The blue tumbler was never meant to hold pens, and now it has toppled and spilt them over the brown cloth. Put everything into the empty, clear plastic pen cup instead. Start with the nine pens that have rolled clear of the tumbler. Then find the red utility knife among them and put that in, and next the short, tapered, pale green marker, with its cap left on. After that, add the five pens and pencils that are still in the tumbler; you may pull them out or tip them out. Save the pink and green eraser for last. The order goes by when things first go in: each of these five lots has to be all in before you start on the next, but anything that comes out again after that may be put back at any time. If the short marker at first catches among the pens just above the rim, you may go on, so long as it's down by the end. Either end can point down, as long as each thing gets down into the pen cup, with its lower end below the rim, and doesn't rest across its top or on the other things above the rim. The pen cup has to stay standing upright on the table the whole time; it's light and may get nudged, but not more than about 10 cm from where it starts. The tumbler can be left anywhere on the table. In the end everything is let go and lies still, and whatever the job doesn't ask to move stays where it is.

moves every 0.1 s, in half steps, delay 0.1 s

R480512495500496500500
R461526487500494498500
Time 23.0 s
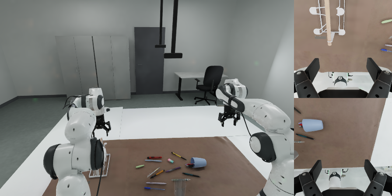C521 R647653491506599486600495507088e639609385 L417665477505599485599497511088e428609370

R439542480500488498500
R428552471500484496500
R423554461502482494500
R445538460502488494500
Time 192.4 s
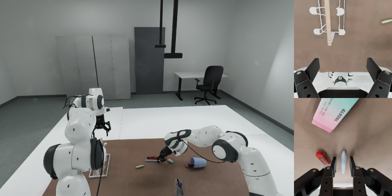C521 R521744508442582505491500400024e607633415 L417665477505599485599497511088e428609370

R503508492498500498484
R503508490498500498491
R503508490498500498491
R503508490498500498491
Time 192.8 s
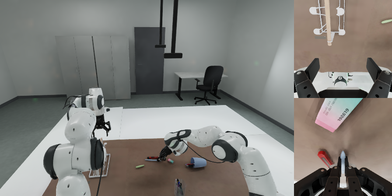C521 R521744508442581506491500400009e607633415 L417665477505599485599497511088e428609370

R503508490
R503508490
R503508490
R503508490
R503492490498496498491
R503476490500494498491
R505444486506480496491
R507410482514468497491
R511386479520458497491
R518372477524452498491
R524372470524450498491
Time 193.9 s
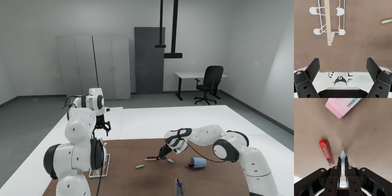C521 R519737507442581503505507400009e608631414 L417665477505599485599497511088e428609370

R526380466526448496491
R529390460526448496491
R529396456526448496491
R532400450526448498491
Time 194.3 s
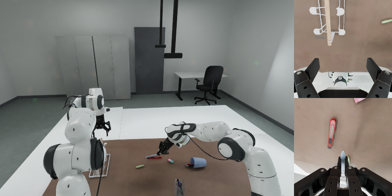C521 R520724505441581498530520407009e612626410 L417665477505599485599497511088e428609370

R534400448526448498491
R538404442528448498491
R540406439528450498491
R545410435528450498491
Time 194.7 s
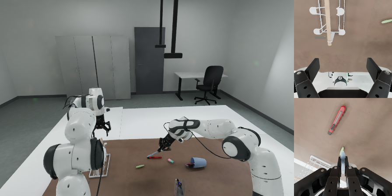C521 R521713501440580494551533421009e615622406 L417665477505599485599497511088e428609370

R547414431528450498491
R549418427528450500491
R549420425528450500491
R551424423528450500491
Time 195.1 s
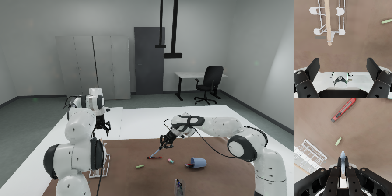C521 R524703496439579490568545441009e619618402 L417665477505599485599497511088e428609370

R551426423528450500491
R554430422528452500491
R554434422528452500491
R556438420528452502491
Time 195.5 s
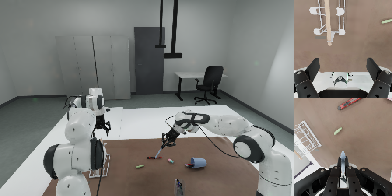C521 R526694489439578485577554467009e622614396 L417665477505599485599497511088e428609370

R556440418528452502491
R556442418528452502491
R556444418530454504491
R556446418530454504491
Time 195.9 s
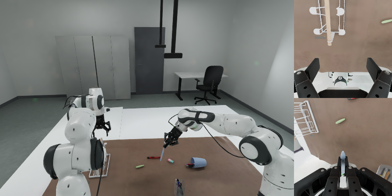C521 R530687481439577481579561494009e625611390 L417665477505599485599497511088e428609370

R556450416530454506491
R556452416528454506491
R554456416528454508491
R554458418527454510491
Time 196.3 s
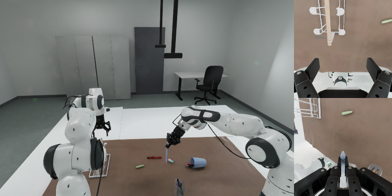C521 R533682473440577477574564523009e628609384 L417665477505599485599497511088e428609370

R554460418527456510491
R554462418527456512491
R552462417525456514491
R552464419525456516491
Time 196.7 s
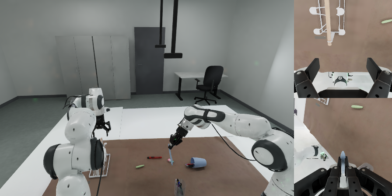C521 R537678466442577474561563548009e631607378 L417665477505599485599497511088e428609370

R550466419525458516491
R548468421525458518491
R544470419525458520491
R542470421525458520491
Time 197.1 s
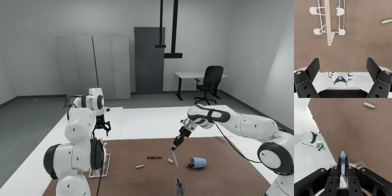C521 R541676459442576470541559569009e633606373 L417665477505599485599497511088e428609370

R542474421525458520491
R539476423525458522491
R537478422525458522491
R537480424522458524491
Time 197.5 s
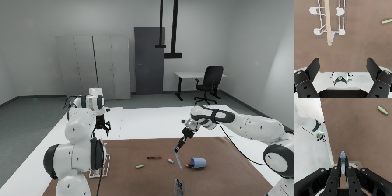C521 R545674452443575466518552584009e636606369 L417665477505599485599497511088e428609370

R535482424522460524491
R535484428522460524491
R533486430524460524491
R533488432524460526491
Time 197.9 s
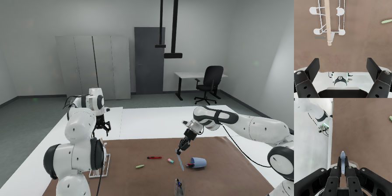C521 R547674447443573462492541591009e638606366 L417665477505599485599497511088e428609370

R531490432524460526491
R531492434522460526491
R528492436522460526491
R526494440522460528491
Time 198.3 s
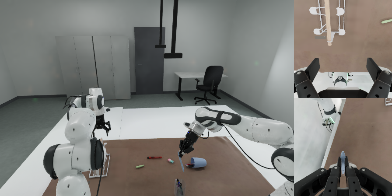C521 R549675442443571459468526591009e640605364 L417665477505599485599497511088e428609370

R526494444522460528491
R524496448522462528491
R523498451520466527491
R521494453514474523491
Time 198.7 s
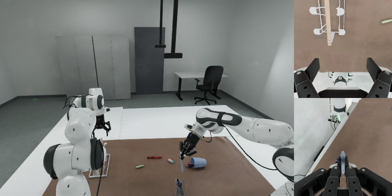C521 R551677439443569456446509584009e641606363 L417665477505599485599497511088e428609370

R521496457511480519491
R519498459509482515491
R517496461507486513491
R515492463503492508491
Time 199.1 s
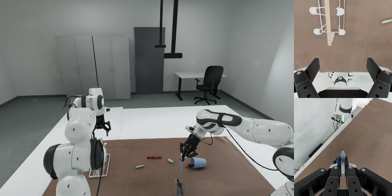C521 R551679438443568454436498577009e641606364 L417665477505599485599497511088e428609370

R514490465500496506491
R514486467
R514486469
R514486469
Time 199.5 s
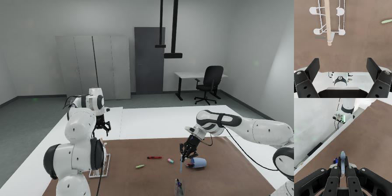C521 R551680437443568453433495575009e641606364 L417665477505599485599497511088e428609370

R514486469
R514486471
R512486477
R507488484
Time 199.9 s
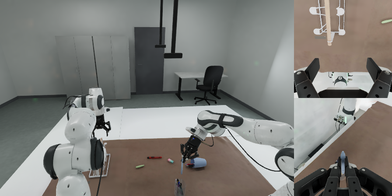C521 R553679435443566452433496574009e643606362 L417665477505599485599497511088e428609370

R503494492
R500498500
R498502506
R495504508
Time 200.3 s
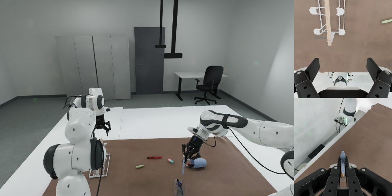C521 R554677432442566453434495574009e645606359 L417665477505599485599497511088e428609370

R495504508
R495504508
R495504508
R495504508
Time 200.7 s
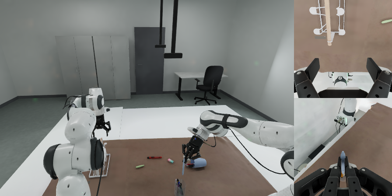C521 R554677432442566453434495575009e645606359 L417665477505599485599497511088e428609370

R495504508
R495504508
R495502508
R498500506
R498496506
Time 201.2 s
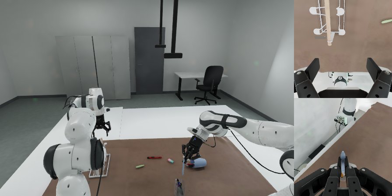C521 R554678433442566453434496575009e644606360 L417665477505599485599497511088e428609370

R498496504
hold
hold
hold
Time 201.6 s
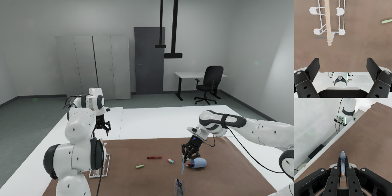C521 R553678434442566453434496575009e644606360 L417665477505599485599497511088e428609370

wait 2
R502520498500502498491
R502540498
R502570498
R504594496
R505592492
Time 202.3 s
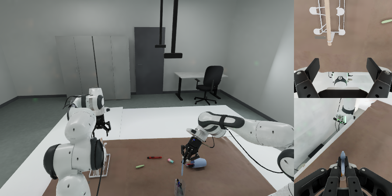C521 R553682434442567453435497576009e643606362 L417665477505599485599497511088e428609370

R505594490
R503594488
R503584488
R501578486
